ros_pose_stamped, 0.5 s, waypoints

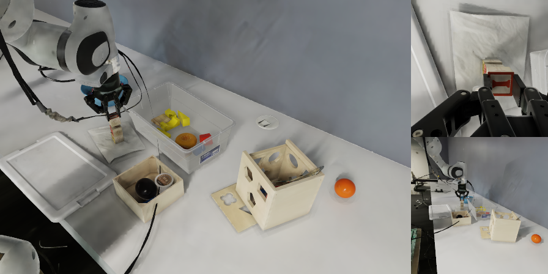R 480 316 108, 4 12 -99, 96 -29 0, 29. Camera 89 -397 661, 58 50 -64, 65 -76 -1
pose: {position: {x: 0.4799, y: 0.3155, z: 0.1081}, orientation: {x: -0.801, y: -0.595, z: -0.053, w: 0.038}}
gripper: {position: 0.0294}

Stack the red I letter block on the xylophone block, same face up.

pose: {position: {x: 0.4783, y: 0.3149, z: 0.1080}, orientation: {x: -0.801, y: -0.595, z: -0.049, w: 0.039}}
gripper: {position: 0.0000}
